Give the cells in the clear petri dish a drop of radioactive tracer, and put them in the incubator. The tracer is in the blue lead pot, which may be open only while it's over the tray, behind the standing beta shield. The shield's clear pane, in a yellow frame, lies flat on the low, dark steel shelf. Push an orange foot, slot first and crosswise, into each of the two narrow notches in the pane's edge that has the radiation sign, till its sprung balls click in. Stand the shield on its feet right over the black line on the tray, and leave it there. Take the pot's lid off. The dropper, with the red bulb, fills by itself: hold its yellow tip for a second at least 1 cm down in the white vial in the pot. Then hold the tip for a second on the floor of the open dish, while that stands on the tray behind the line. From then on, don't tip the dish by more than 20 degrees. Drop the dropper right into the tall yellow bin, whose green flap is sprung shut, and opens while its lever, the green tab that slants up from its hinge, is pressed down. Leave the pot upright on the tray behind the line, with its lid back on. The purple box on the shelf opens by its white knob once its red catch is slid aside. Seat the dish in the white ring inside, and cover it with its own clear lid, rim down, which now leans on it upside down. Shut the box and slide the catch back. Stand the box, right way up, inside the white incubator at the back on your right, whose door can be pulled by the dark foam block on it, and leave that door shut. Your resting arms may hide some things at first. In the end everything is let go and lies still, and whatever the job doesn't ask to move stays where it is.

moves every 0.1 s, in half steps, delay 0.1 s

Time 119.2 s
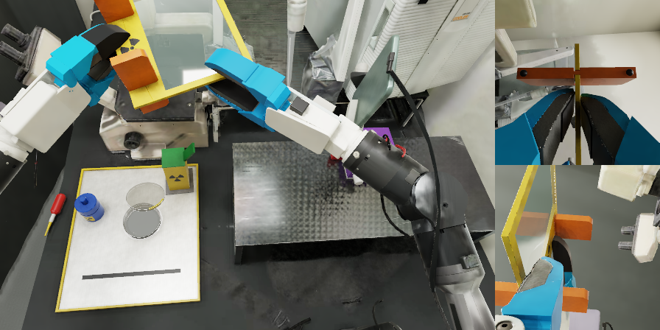C559 R491584340417491556504598521039 L460585358554478581491403479005

R488508516498490496500 L503496495
R489510510498492496500 L503496495
R489512510498494496500 L502496497
R491508511498494496500 L502498497
R492508514496492495500 L502498497
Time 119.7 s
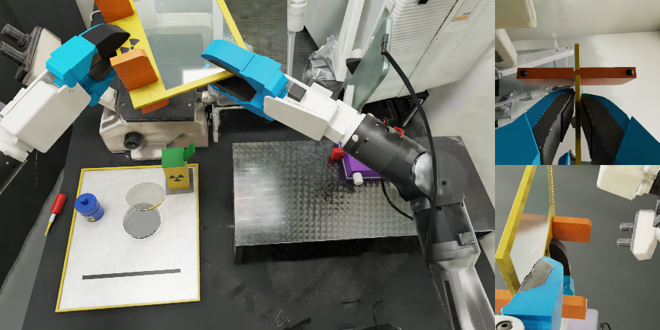C559 R490583343415493552505598521039 L460585358554478581491403479005

R494512510496494495500 L504498498
R494516506495496497500 L502498497
R494518501 L502498497
R494516501 L502498497
R494516501 L504498498
